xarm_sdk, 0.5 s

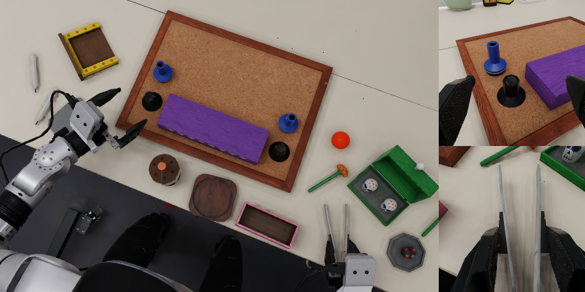R 222 -275 24, 77 32 -55, 39 -92 0, 39. L 313 213 92, 88 -42 -22, -43 -90 2, 80. Camera 147 -46 849, 21 8 -97, 37 -93 0
right.set_servo_cartesian([221.5, -274.5, 24.5, 179.7, -56.9, 23.1])
right.set_gripper_position(403)
left.set_servo_cartesian([313.0, 212.8, 92.5, 175.9, -77.3, -21.6])
left.set_gripper_position(834)

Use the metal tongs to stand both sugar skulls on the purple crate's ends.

right.set_servo_cartesian([249.6, -319.3, 77.9, 180.8, -53.2, 22.2])
right.set_gripper_position(377)
left.set_servo_cartesian([312.9, 212.5, 92.5, 176.1, -77.3, -21.8])
left.set_gripper_position(850)
